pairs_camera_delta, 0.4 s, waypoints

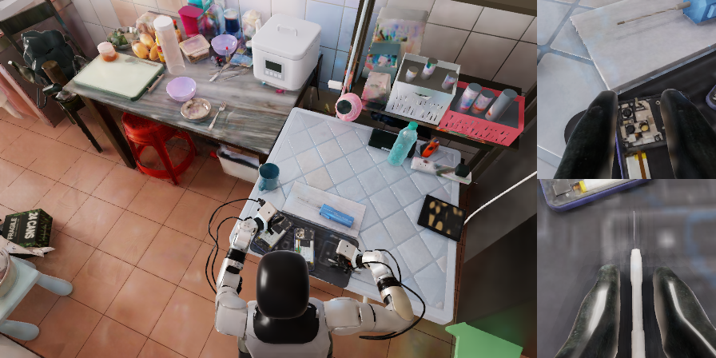R 238 294 1152, -63 18 75, 43 -73 53, 20. L 40 133 1211, 72 -22 66, 60 66 -44, 27. Camera 1158, -2 -55 -83

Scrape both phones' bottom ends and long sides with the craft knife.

R: position x=+0 y=+0 z=+1 rotation rx=+7.7 ry=-12.0 rz=+8.2 grip=+2 | L: position x=+0 y=+0 z=+0 rotation rx=+0.1 ry=+0.1 rz=+0.0 grip=-1
